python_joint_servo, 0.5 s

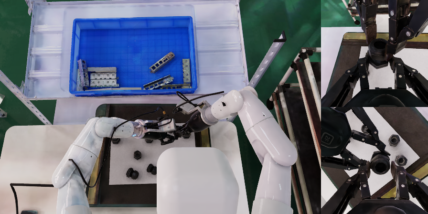R joints 105 -71 -81 44 -80 -74 65, 502 -62 240, 8 39 -92, 76 -62 -19, 40. L joints -81 69 54 -52 88 61 -18, 503 -48 209, 21 -69 -69, -98 -16 -15, 40. Camera 69 30 1441, 41 0 -91, 0 -100 0
right.servo_j([1.837, -1.242, -1.415, 0.773, -1.402, -1.292, 1.129])
right.gripper.move(0.040)
left.servo_j([-1.410, 1.198, 0.950, -0.911, 1.540, 1.060, -0.306])
left.gripper.move(0.040)

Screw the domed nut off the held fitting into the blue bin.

right.servo_j([1.857, -1.224, -1.412, 0.798, -1.404, -1.314, 1.107])
right.gripper.move(0.000)
left.servo_j([-1.407, 1.196, 0.949, -0.915, 1.536, 1.057, -0.304])
left.gripper.move(0.000)
